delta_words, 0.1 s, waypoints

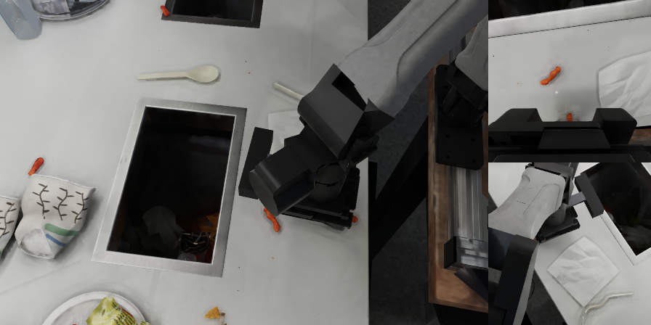R 143 636 252, 2 100 0, 24 -1 97, 33. Camera 650, 0 88 47, 100 0 0

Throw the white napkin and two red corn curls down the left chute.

R right 1 down 1 away 1 tipaway 0 close 29
